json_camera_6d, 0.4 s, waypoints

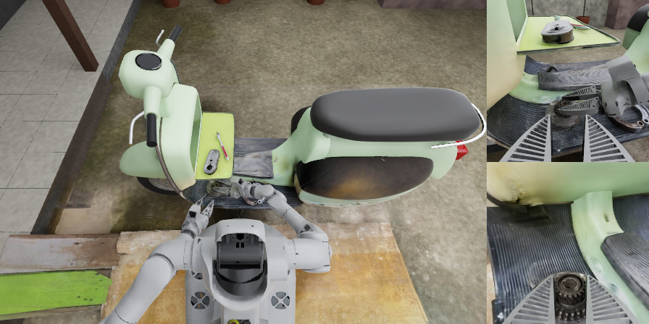R -152 133 1513, -84 -8 53, 39 -78 49, 42. L -183 201 1317, 21 -45 87, 97 20 -13, 44. Camera 1423, 1 -54 -84
{"right": {"position": [-0.152, 0.133, 1.513], "rotation": [-0.375, -0.619, -0.690, 0.387, -0.781, 0.491], "gripper": 0.042}, "left": {"position": [-0.183, 0.201, 1.317], "rotation": [0.117, -0.873, -0.474, 0.971, 0.200, -0.129], "gripper": 0.044}}

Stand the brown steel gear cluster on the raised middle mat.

{"right": {"position": [-0.093, 0.087, 1.451], "rotation": [-0.237, -0.632, -0.738, 0.486, -0.734, 0.474], "gripper": 0.000}, "left": {"position": [-0.183, 0.201, 1.317], "rotation": [0.118, -0.873, -0.473, 0.971, 0.201, -0.129], "gripper": 0.045}}
